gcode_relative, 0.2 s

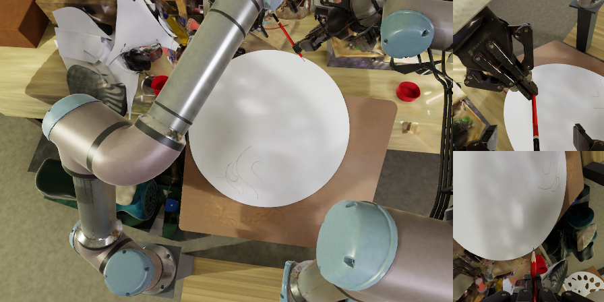R 620 -86 392, 9 62 -78, -88 41 24, 6. L 658 -30 428, -9 -47 -88, -61 72 -32, 88. Camera 82 0 982, 35 11 -93, 13 -99 -7

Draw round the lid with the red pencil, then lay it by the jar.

T1 G91 G1 X0.0 Y0.0 Z0.0 A0.0 B0.0 C0.0 S0.1
T2 G91 G1 X0.1 Y0.0 Z0.1 A0.0 B0.1 C0.0 S47.6
